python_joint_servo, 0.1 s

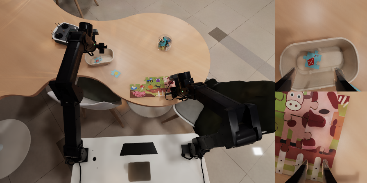R joints 11 91 46 -21 1 1, 331 -242 15, 35 6 -93, 17 -98 0, 23. L joints -8 142 144 -62 -3 -3, 590 239 115, 46 0 -89, -5 -100 -3, 60. Camera 11 -4 805, 39 -1 -92, -4 -100 -1
right.servo_j([0.189, 1.587, 0.796, -0.370, 0.019, 0.013])
right.gripper.move(0.023)
left.servo_j([-0.148, 2.470, 2.515, -1.087, -0.044, -0.050])
left.gripper.move(0.060)

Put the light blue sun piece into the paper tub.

right.gripper.move(0.022)
left.servo_j([-0.283, 2.441, 2.438, -1.210, -0.157, -0.183])
left.gripper.move(0.059)
